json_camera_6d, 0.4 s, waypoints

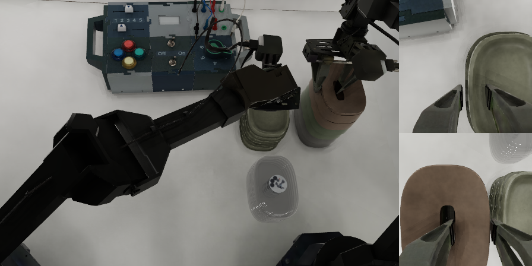R 269 -96 730, -13 71 69, -99 -2 -16, 38. L 117 -67 771, -8 7 99, 99 9 7, 24. Camera 767, 8 -39 -92
{"right": {"position": [0.269, -0.096, 0.730], "rotation": [0.094, 0.705, -0.703, -0.987, -0.024, -0.156], "gripper": 0.038}, "left": {"position": [0.117, -0.067, 0.771], "rotation": [0.084, -0.993, 0.078, 0.994, 0.089, 0.070], "gripper": 0.024}}

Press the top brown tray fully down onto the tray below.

{"right": {"position": [0.270, -0.101, 0.721], "rotation": [0.099, 0.725, -0.682, -0.984, -0.029, -0.174], "gripper": 0.028}, "left": {"position": [0.117, -0.067, 0.771], "rotation": [0.078, -0.994, 0.080, 0.994, 0.084, 0.071], "gripper": 0.024}}
